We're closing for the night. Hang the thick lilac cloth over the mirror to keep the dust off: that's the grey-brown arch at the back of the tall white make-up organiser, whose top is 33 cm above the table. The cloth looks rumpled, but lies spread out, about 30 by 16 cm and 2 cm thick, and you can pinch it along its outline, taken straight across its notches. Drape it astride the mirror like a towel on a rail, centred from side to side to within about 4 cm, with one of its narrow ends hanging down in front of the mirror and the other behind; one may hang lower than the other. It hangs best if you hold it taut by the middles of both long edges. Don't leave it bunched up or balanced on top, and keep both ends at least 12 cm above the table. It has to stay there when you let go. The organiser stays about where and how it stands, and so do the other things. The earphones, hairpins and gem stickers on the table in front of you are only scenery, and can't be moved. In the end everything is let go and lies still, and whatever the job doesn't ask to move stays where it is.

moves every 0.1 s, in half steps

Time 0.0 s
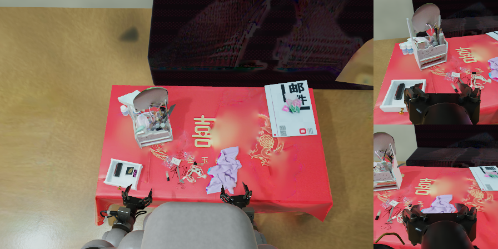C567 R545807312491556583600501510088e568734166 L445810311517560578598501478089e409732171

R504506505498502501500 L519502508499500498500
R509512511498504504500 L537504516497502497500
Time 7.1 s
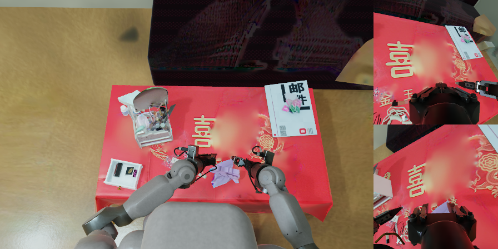C567 R554826345469582549590542486047e601745223 L530818348552572545585458469000e418764260

R504542517480470501500
R502548509479472499500
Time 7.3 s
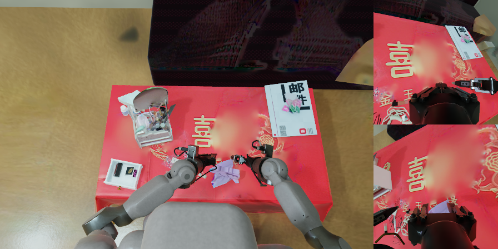C567 R553830346464585539590542492047e610738236 L530818348552572545585458469000e418764260

R502548509480472501500
R508558506484478500500e516448608
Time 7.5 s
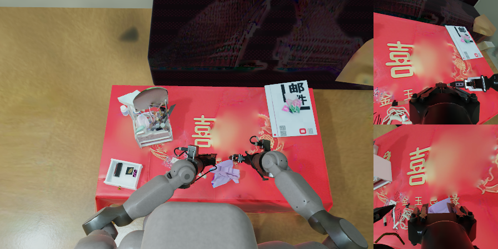C567 R552835347460587530590543499047e613732247 L530818348552572545585458469000e418764260

R515572503489486499500e492482576
R507556499492492499500
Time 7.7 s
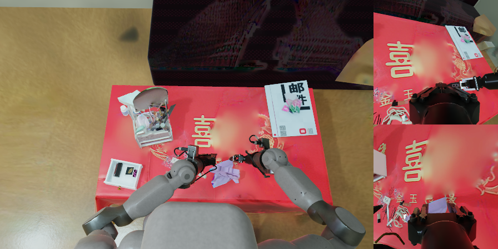C567 R553842346459588525591542501047e612730254 L530818348552572545585458469000e418764260

R503552497
R500554500
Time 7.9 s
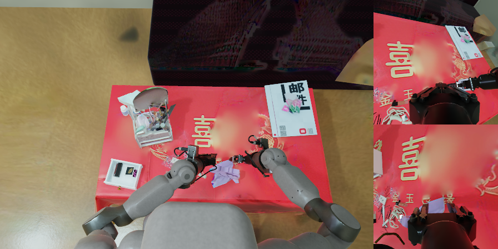C567 R554846347459588524591542502047e610732257 L530818348552572545585458469000e418764260

R498556494e487504529
R502548496e491496530
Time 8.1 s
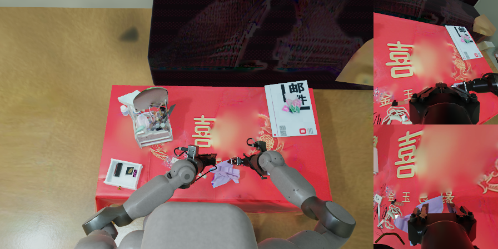C567 R553852346459588524591542501047e609733259 L530818348552572545585458469000e418764260

R507528502
R501516502
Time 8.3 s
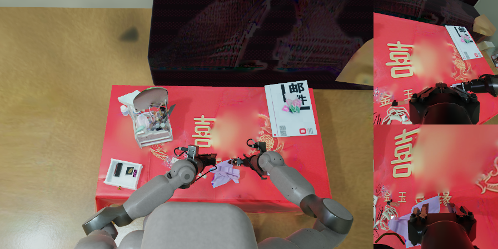C567 R554855346459588523591542501047e608732261 L530818348552572545585458469000e418764260

R498510501501500502460
R497508500501500502460e501488517
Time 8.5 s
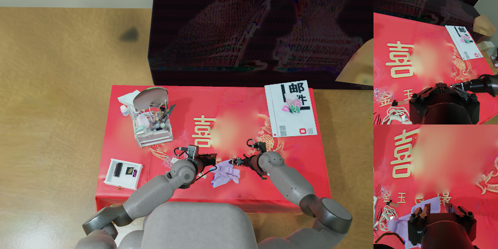C567 R554855346458588524591542501028e608732262 L530818348552572545585458469000e418764260

R497508497500500500463e502484522
R503508497499498498482
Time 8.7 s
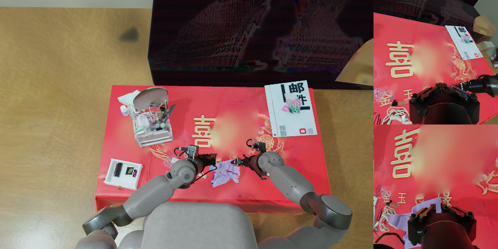C567 R553856347458588524590543501012e608731263 L530818348552572545585458469000e418764260

R502508496499500498489
R502508496499500498489
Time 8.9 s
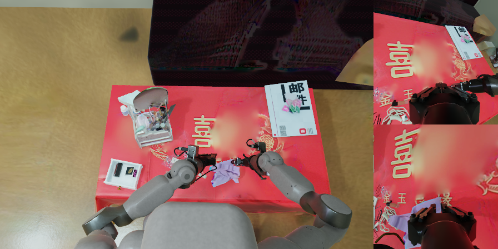C567 R553856347458588524590543501012e608731264 L530818348552572545585458469000e418764260

R502508496499500498489e500492510
R502508496e500492510
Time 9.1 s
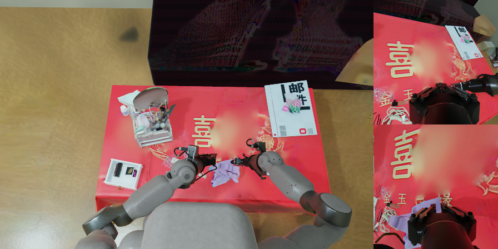C567 R553856347458588524590543501012e608730265 L530818348552572545585458469000e418764260

R505498506504502499490
R508488516510504500490
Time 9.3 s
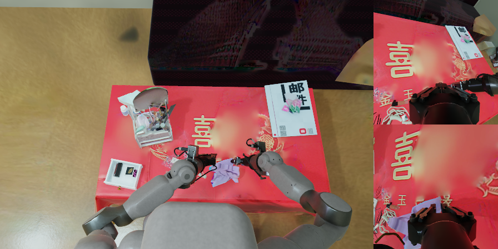C567 R554855349459587527591542501012e608730265 L530818348552572545585458469000e418764260

R512484540516506500490
R511482561521510501490
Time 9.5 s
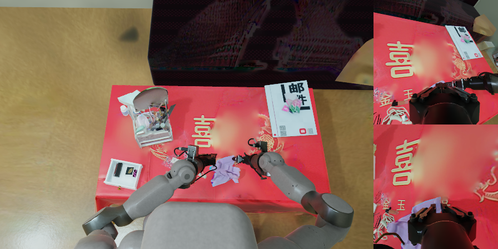C567 R555853354460585534591542502012e609729264 L530818348552572545585458469000e418764260

R504490543514506501490
R506498539510506500490e491502515
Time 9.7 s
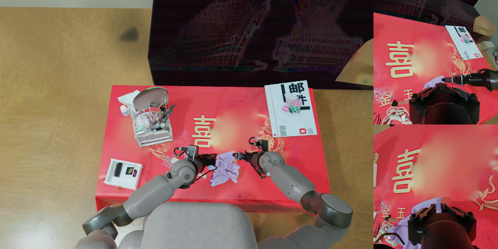C567 R556853358461584538591542502012e608730265 L530818348552572545585458469000e418764260

R510496559514508501490e485508520
R508494553514506501490
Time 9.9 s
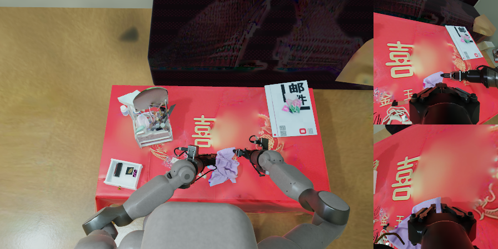C567 R557852364462581544591542501012e607731266 L530818348552572545585458469000e418764260

R511500548510504500490
R510502546508504501490
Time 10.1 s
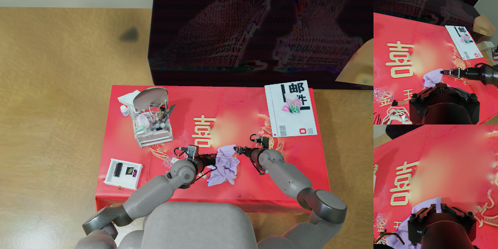C567 R558853368462580547591542502011e605732268 L530818348552572545585458469000e418764260

R507498549508504501490
R508500529
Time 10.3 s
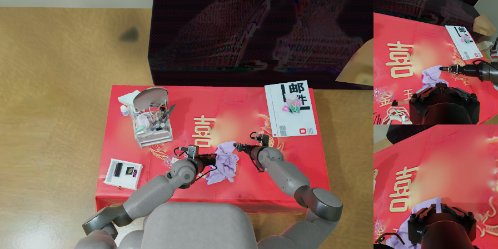C567 R558853372462579549591542502011e603733269 L530818348552572545585458469000e418764260

R506500523
R506502523503502500490
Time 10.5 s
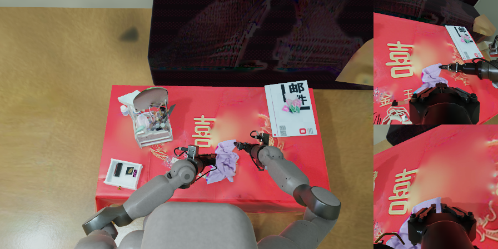C567 R559853374463578550591542502011e602733271 L530818348552572545585458469000e418764260

R506502523
R504504517
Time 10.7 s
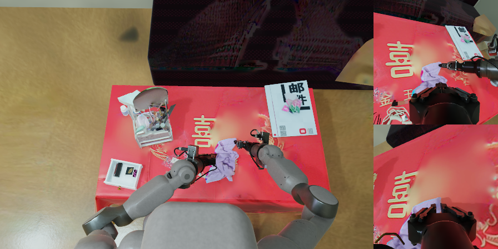C567 R559853376463578551591542501011e601734272 L530818348552572545585458469000e418764260

R504502515
R503504513
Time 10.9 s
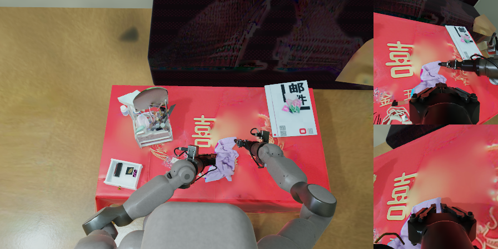C567 R559853378463578551591542501011e600734273 L530818348552572545585458469000e418764260

R503506513
R503508513
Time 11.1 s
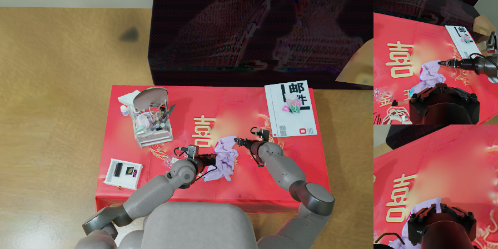C567 R560853379463578551591542501010e598735274 L530818348552572545585458469000e418764260

R502506506
R503504500
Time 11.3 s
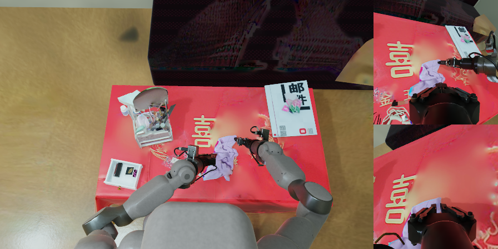C567 R560853380463578551591542501010e598735275 L530818348552572545585458469000e418764260

hold
hold
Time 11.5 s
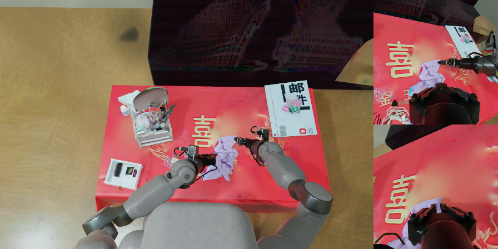C567 R560854380463578551591542501009e598735275 L530818348552572545585458469000e418764260

hold
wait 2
R500496497500500500540 L500500500500500500540
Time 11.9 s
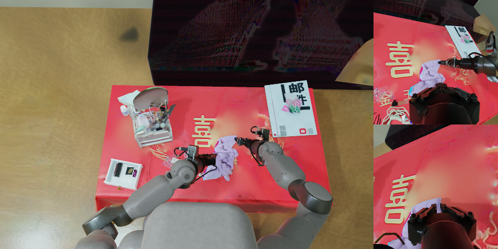C567 R560854380463578551591542501012e598735275 L530818348552572545585458469003e418764260

R499490498501500502540 L500500500500500500540
R499484498501500502533 L500500500500500500540e479484531
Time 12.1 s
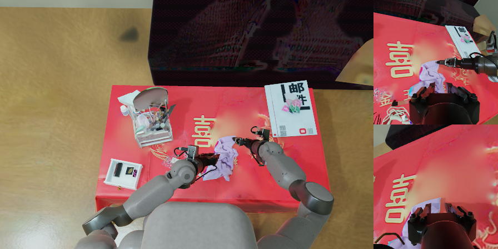C567 R560853380463578551591542502040e599734274 L531818347552572545585457470032e417764261

R502482499501500502514 L500500500500500500522e473478540
R500470497503508500500 L497512521503502503509
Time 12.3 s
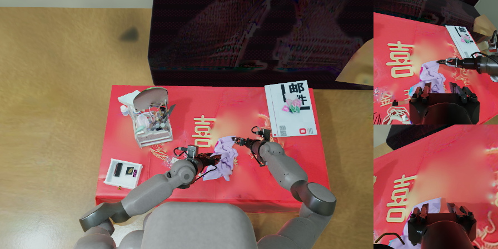C567 R561851379464578551591542501047e600733273 L530818348552572546585458469046e416762264

R502462496504516499500 L499528534
R488456473507524502500 L496556555500502500500e501476558
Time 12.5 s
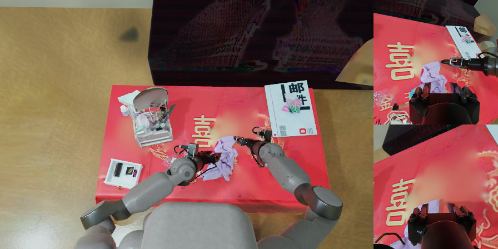C567 R563847379469577556591541494048e604732269 L531821352553572545585457468047e416761267

R483454454510530502500 L496572568e506472570
R476472427510532502500 L488584567500502503500
